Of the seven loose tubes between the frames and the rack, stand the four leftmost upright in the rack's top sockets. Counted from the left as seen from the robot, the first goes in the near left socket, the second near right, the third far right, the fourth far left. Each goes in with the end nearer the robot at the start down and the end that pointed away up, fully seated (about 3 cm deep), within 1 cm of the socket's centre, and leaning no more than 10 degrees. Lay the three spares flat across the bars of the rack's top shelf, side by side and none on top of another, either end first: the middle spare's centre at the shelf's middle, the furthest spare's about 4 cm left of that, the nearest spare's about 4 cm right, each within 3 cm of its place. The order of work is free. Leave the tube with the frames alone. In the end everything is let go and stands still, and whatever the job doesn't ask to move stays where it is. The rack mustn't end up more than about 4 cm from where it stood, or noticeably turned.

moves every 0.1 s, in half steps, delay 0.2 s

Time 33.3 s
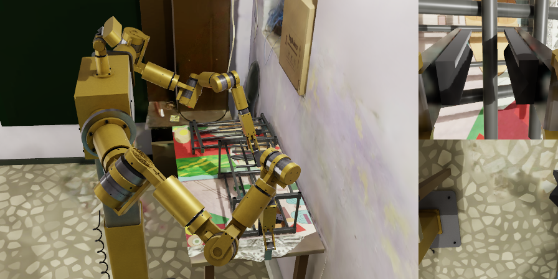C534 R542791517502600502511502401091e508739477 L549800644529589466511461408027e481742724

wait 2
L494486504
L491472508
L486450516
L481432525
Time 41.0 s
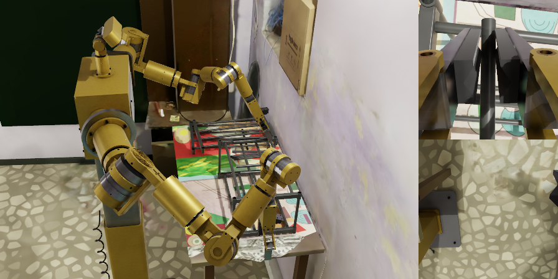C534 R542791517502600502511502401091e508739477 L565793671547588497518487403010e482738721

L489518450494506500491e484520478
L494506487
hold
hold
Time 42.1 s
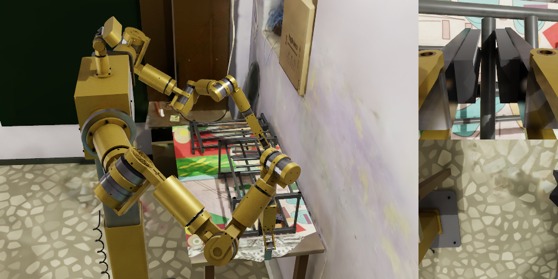C534 R542791517502600502511502401091e508739477 L564798656548587487512479403010e477745713

L499504502e507492517
L504502508
L503504505
L501506503
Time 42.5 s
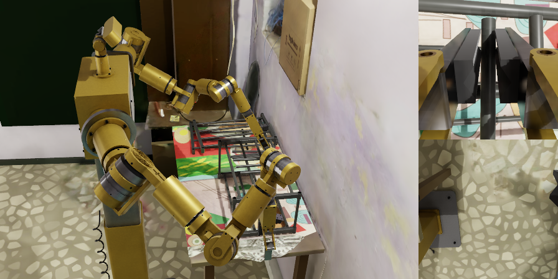C534 R542791517502600502511502401091e508739477 L564799657548587487512479403010e478745714

L501506503
L500500500
L500500500
hold
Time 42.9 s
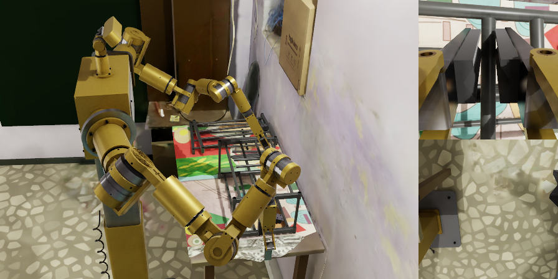C534 R542791517502600502511502401091e508739477 L564799657548587487512478403010e478745715

L499500502
hold
L501498498500500500519
L500500500500500500519
L500500500500500500516
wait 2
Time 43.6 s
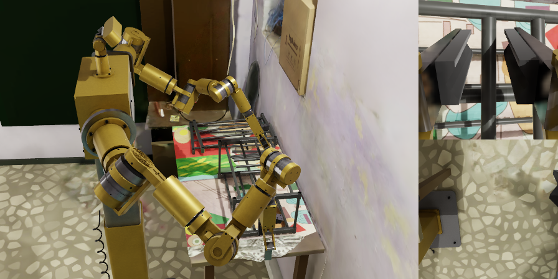C534 R542791517502600502511502401091e508739477 L564799657548587487512478403027e478745715

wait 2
L493486502
L488472504
L477450505
L466434508
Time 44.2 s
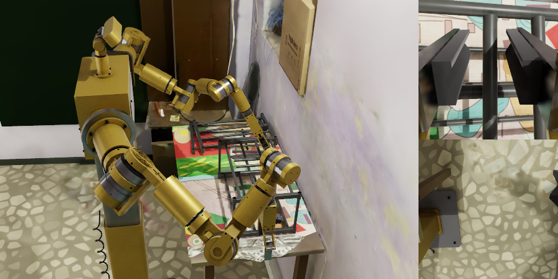C534 R542791517502600502511502401091e508739477 L563797657548587487512479403027e478744715

L482456504
L498486499
hold
hold
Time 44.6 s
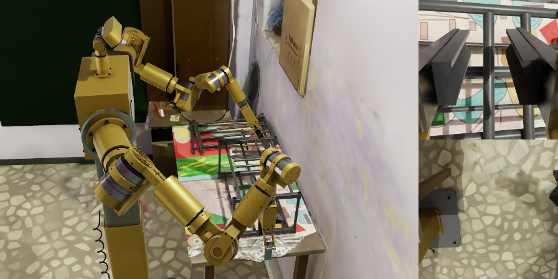C534 R542791517502600502511502401091e508739477 L559788658548587487512479403027e480741718

hold
L514514572508490507500e510486527
L533534730526468523500e531450586
L532526850533448534500e537420630
L520500732519464519500e521448589
L505488645508476509500e508466558
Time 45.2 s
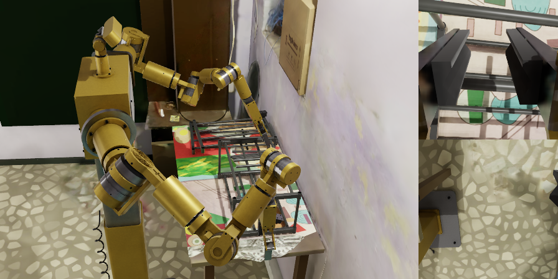C534 R542791517502600502511502401091e508739477 L562794702533594510535498407027e483736729

L495496572502488507500e503484530
L503496537502494501500
hold
hold
